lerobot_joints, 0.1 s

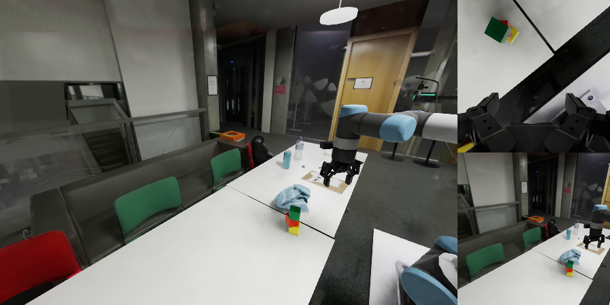R joints -206 -113 114 -89 -91 17, 344 -20 350, -3 0 -100, -68 -74 2, 85. Camera 289 706 720, 61 -71 -36, -76 -65 -2
{"j1.pos": -205.5, "j2.pos": -113.0, "j3.pos": 113.8, "j4.pos": -89.3, "j5.pos": -90.7, "j6.pos": 17.1, "grip.pos": 100}

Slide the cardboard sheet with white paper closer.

{"j1.pos": -214.1, "j2.pos": -100.0, "j3.pos": 106.4, "j4.pos": -94.3, "j5.pos": -92.0, "j6.pos": 19.2, "grip.pos": 100}
